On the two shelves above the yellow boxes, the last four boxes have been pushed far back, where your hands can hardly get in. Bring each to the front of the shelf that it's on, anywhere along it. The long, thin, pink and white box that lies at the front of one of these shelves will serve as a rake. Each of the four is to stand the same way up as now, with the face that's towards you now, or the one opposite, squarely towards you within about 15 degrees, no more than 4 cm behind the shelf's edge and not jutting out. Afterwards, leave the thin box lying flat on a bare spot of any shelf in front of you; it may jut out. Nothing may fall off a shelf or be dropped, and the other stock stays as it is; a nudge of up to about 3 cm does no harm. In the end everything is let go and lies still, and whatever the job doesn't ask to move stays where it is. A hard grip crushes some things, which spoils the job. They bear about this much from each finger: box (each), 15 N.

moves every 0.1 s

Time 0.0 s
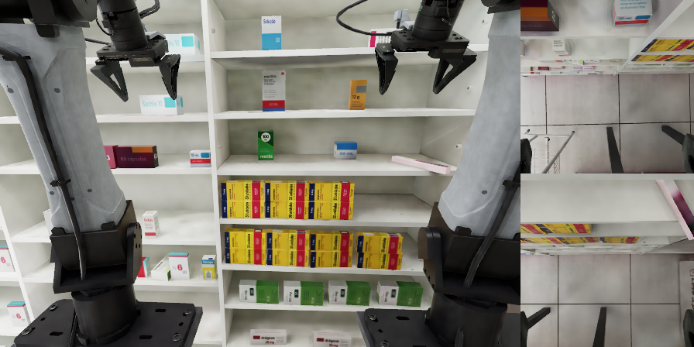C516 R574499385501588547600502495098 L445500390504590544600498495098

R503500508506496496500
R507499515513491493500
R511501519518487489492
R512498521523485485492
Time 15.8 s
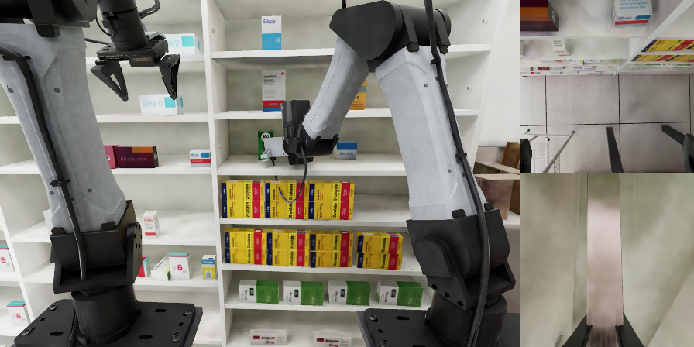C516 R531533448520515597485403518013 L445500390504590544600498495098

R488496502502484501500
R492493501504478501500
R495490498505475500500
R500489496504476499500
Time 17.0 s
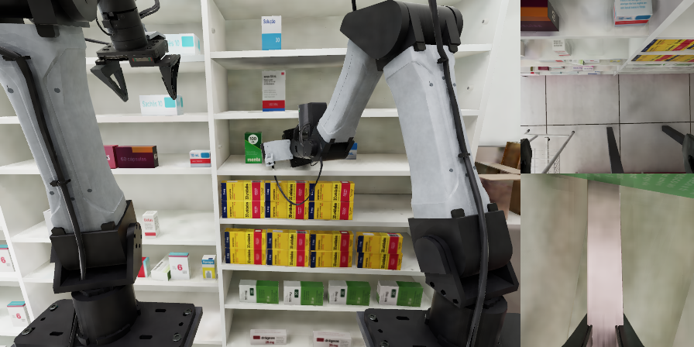C516 R520535448475515596480403511013 L445500390504590544600498495098

R493485487504480500500
R497485484505479500500
R498485480505479500500
R496486478505479499500
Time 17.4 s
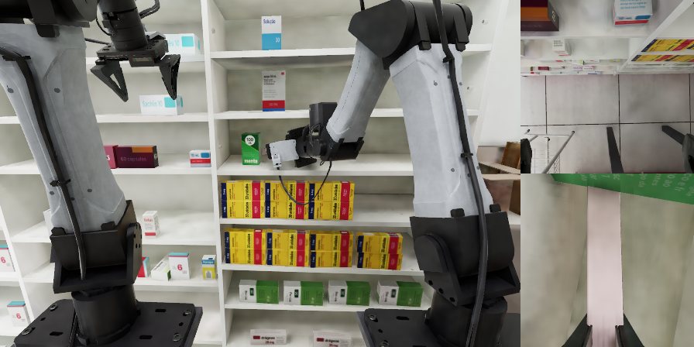C516 R520534446461515591480402507013 L445500390504590544600498495098

R495486481504484499500
R496486482504487499500
R499487483504490499500
R501490484503492499500
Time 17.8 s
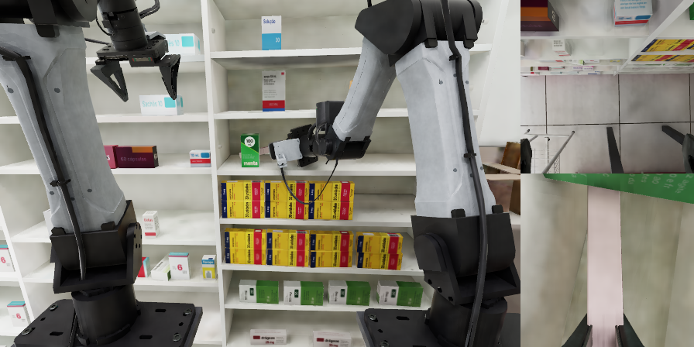C516 R518533442448514584479402503013 L445500390504590544600498495098

R504493486502497499500
R506495488501501500500
R507498489500504500500
R508496491500504500500
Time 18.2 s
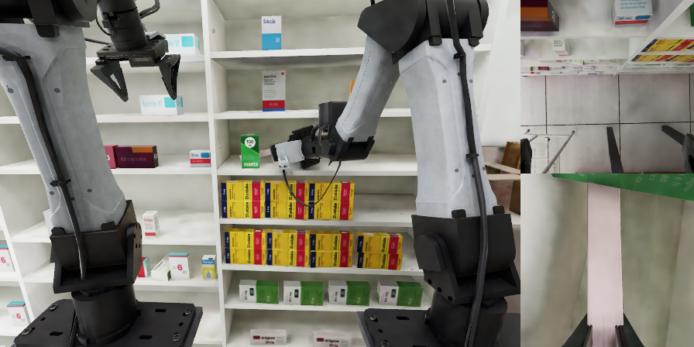C516 R519534440448515584479402504013 L445500390504590544600498495098

R508494494501504500500
R507492495
R506492496
R506492496
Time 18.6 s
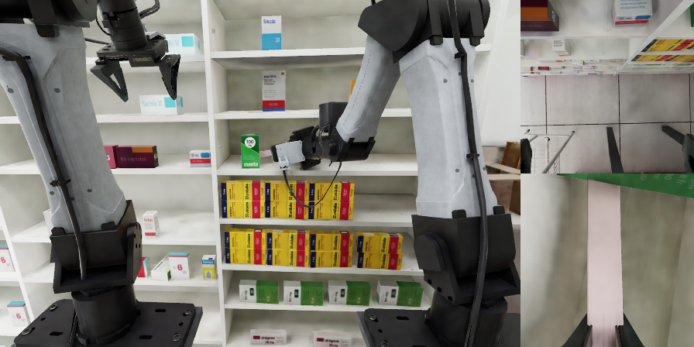C516 R519534439448515584479402505013 L445500390504590544600498495098

R506492496
R505493497
R503495498
R502498499
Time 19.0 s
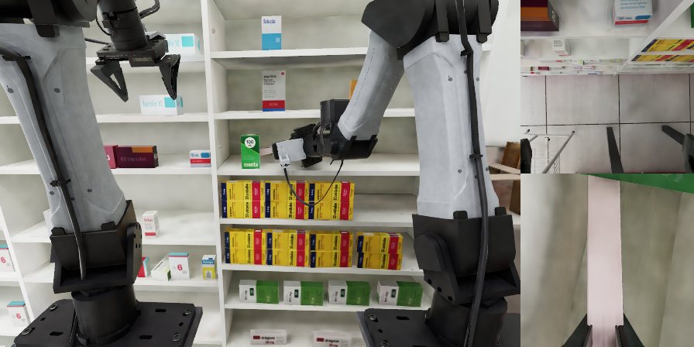C516 R520533438450514585479402504013 L445500390504590544600498495098

hold
hold
hold
R505499505500506500500
R510498509500513501500
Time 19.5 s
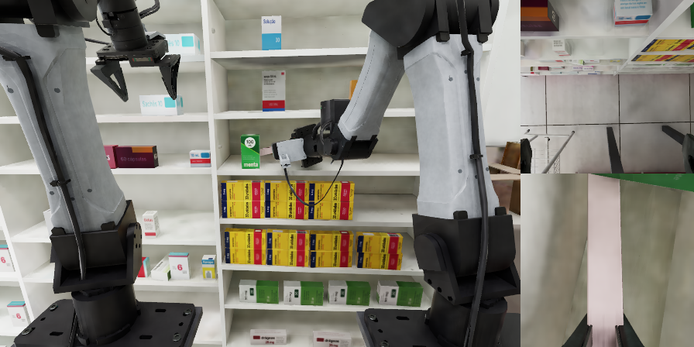C516 R521533439452514586479402505013 L445500390504590544600498495098

R519497507501514501500
R525495503502512501500
R532494498502508501500
R539492495503506501500
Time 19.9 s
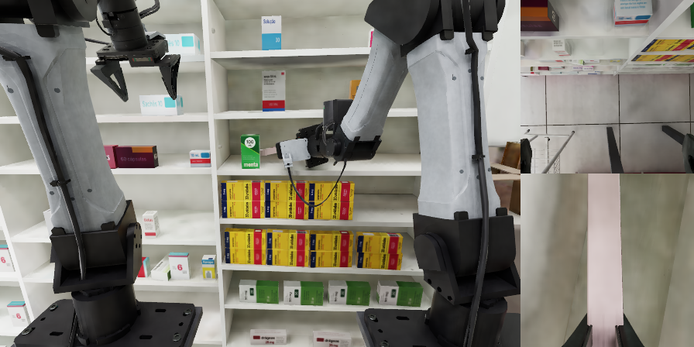C516 R526533439460514591480402506013 L445500390504590544600498495098

R544492492503505501500
R541494488
R537496486502500500500
R536497487501500499500
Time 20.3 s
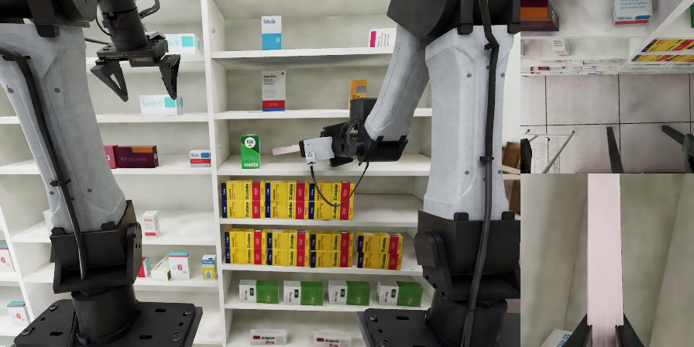C516 R544531436469512594482402507013 L445500390504590544600498495098

R534498489501501499500
R534499489501501498500
R535501489501502498500
R534501489501502497500
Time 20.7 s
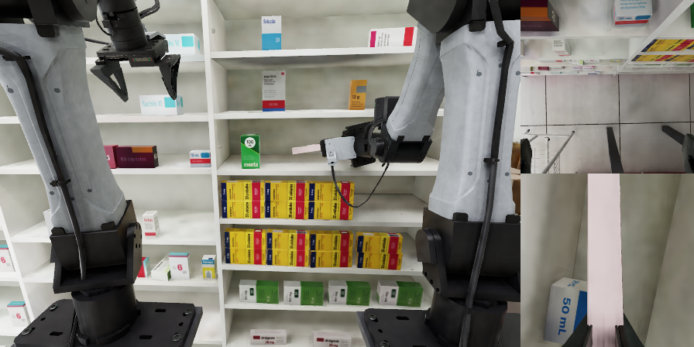C516 R558531432475512596483402507013 L445500390504590544600498495098

R535501489501502497500
R533500490501502497500
R530500491501501497500
R518501494
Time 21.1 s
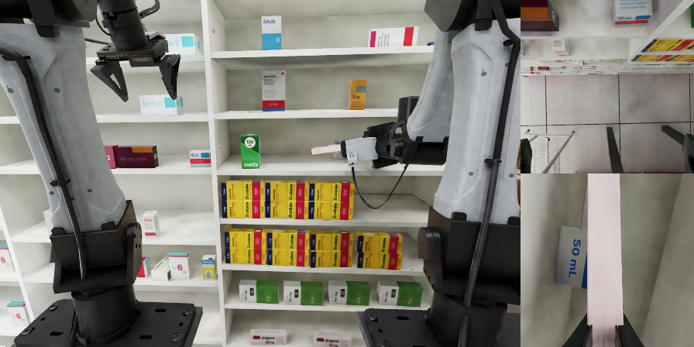C516 R570530430481511598482402508013 L445500390504590544600498495098

R513502495500499497500
R511502496499499498500
R512502495
R513503496499500498500
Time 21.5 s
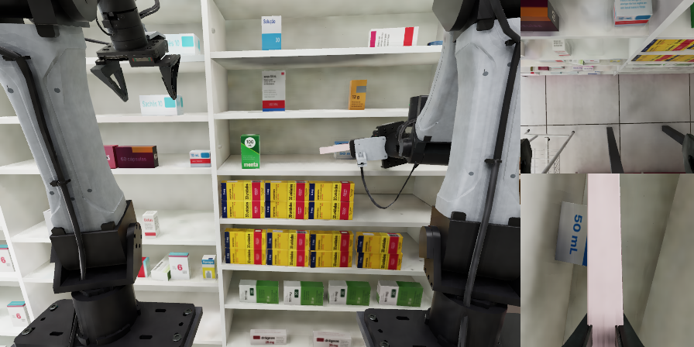C516 R575530428483511598482402508013 L445500390504590544600498495098

R509505497
R506507498498500499500
R505508499497501500500
R506509500496501500500
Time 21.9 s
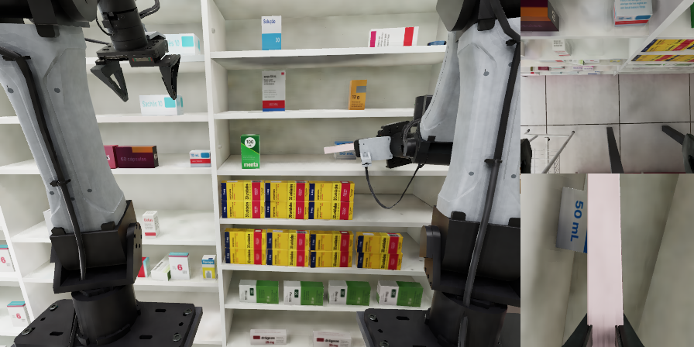C516 R578530428485510598482402508013 L445500390504590544600498495098

R508510500496502501500
R509510500496503501500
R507509501496502501500
R504509501496501501500
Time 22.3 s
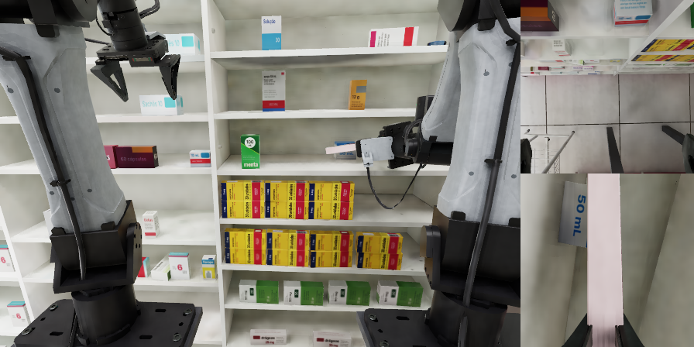C516 R579530427486511598482402508013 L445500390504590544600498495098

R504509501496501501500
R504508501497501501500
R504507501497501500500
R503506501
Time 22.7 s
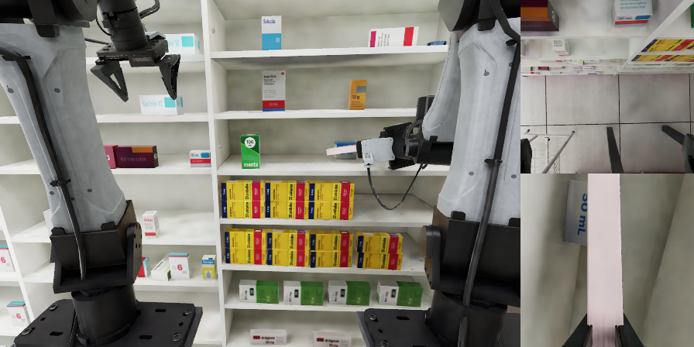C516 R580531427486513598483402510013 L445500390504590544600498495098

R502505502
R501503502
R501501502
R501500502
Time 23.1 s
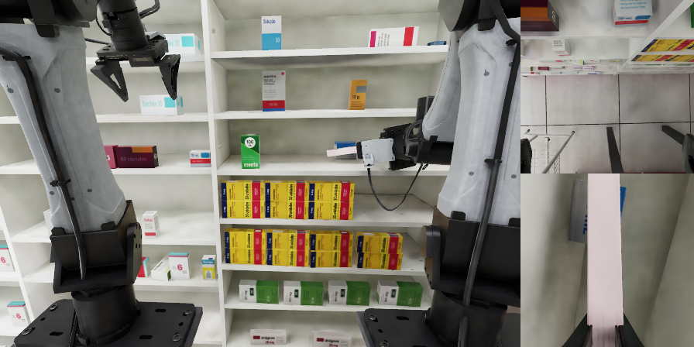C516 R580532427487514598483402511013 L445500390504590544600498495098

hold
R500502501
R500502500
hold
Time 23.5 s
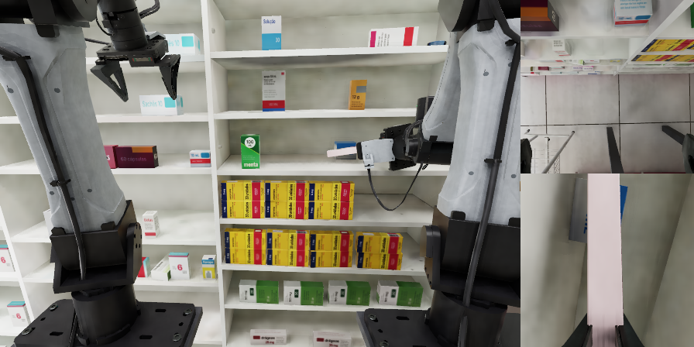C516 R580532428487514598482402512013 L445500390504590544600498495098

hold
hold
R506500497500499501500
R512501495
R525502493499502501500
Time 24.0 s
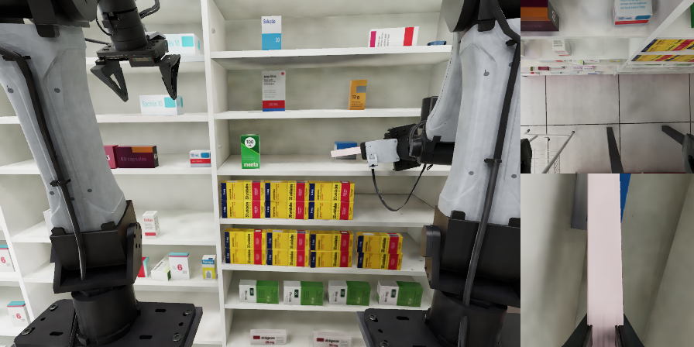C516 R584532427489514598483402512013 L445500390504590544600498495098

R530502493498502501500
R535501494498504501500
R537501496499505501500
R528503497499504501500
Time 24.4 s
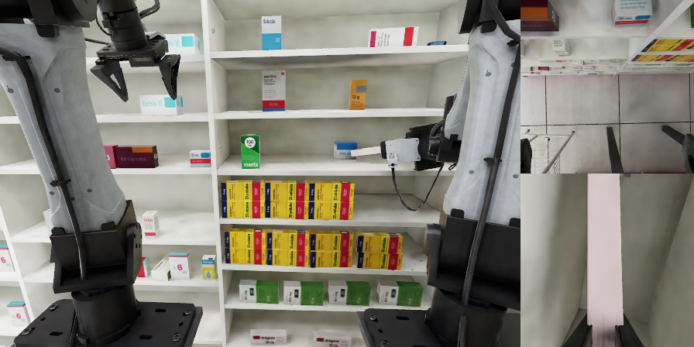C516 R598532425498515599484402514013 L445500390504590544600498495098

R528504502498509501500
R531503506498514500500
R527501507499513500500
R522502513499515501500
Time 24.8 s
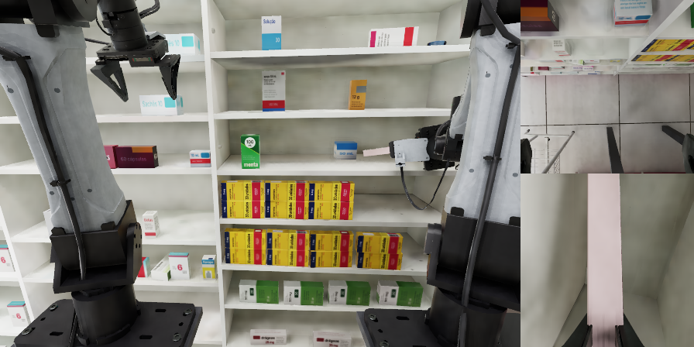C516 R606533427509516598485403517013 L445500390504590544600498495098

R516503519499515503500
R507502528500516503500
R498501534500515503500
R486502534500511502500
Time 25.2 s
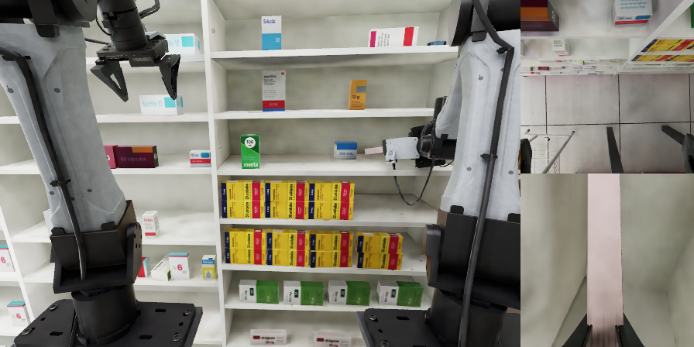C516 R608533436521517596487403520013 L445500390504590544600498495098

R481502532500508502500
R476502525500504502500
R473502521501501502500
R477502513501499502500
